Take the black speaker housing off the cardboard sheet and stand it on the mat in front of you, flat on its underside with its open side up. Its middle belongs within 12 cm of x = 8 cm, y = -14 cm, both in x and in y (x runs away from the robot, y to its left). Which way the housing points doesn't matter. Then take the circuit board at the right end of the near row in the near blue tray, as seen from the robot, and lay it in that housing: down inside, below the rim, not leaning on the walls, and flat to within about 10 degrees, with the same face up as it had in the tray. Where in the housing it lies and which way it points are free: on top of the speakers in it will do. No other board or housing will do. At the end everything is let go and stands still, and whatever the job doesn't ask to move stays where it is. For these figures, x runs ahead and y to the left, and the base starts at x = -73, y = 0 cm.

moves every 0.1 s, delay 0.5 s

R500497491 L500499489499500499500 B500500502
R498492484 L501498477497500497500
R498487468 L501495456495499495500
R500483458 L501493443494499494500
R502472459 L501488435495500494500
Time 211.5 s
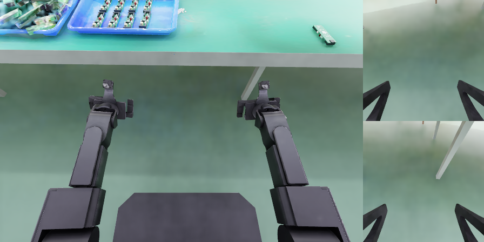C561 R573634349505555583599488502099e581609231 L438631347489552584598518502099e434608229

R502463466 L500485433495500494500
R503457483504500500500 L499481435494499493500
R502458494503500500500 L498478439494499494500
R502468499 L498467460496501497500
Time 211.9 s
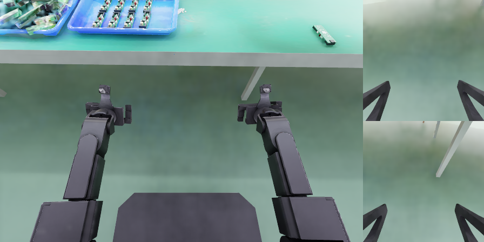C561 R572631339505556582599488502099e582609224 L438630333491559580599511503099e434608217

R502472502504499500500 L498462476497502500500
R502482503 L498462494500502501500
R502488503 L500469499500501501500
R502492503 L501483502
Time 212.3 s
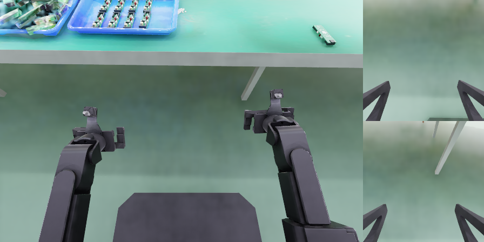C561 R572621330505557582599488502099e582608214 L439627310496567574600501504099e434605199

R501492503 L501488506503501500500
R501492503 L500495503
R501493503 L499497502
R502494503 L499497502
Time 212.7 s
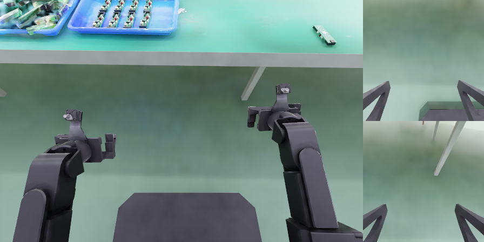C561 R572615329505556583599488502099e583608214 L438616299498573568600500503099e432602191

R502496503 L499497502
R501497502 L500497502
L500497502
L500498501
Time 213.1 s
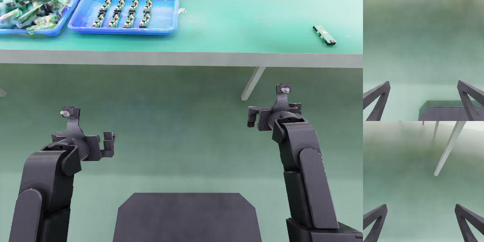C561 R572614329505556583599488502099e583608215 L439614300498572569600500503099e431602192

hold
hold
R500493500e499493500 L500493500e500493500
R500486500e499486501 L500486500e500486500
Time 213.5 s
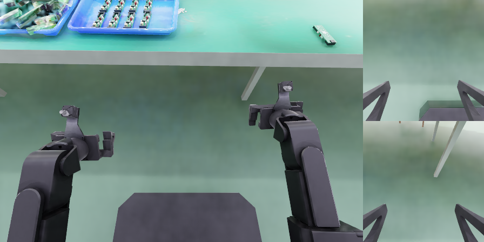C561 R573613329505555583599488502099e584608215 L438613301499572569600500502099e431602192

R500479500e499480501 L500479500e500479500
R499474500e499474501 L500473500e500474500
R499469500e499470501 L500469500e500469500
R499466500e499466501 L500465500e500465500
R499462501e499462500 L500462501e500462500
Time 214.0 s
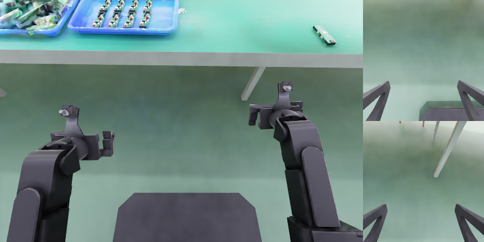C561 R573613329505555583599488502099e584608215 L438613301499572570600500502099e430602193

R500461501e499458499 L500461501e501458499
R500461500e499454498 L501461501e503454497
R500461500e498450496 L501462500e504449495
R499461500e496446495 L501461501e506446494
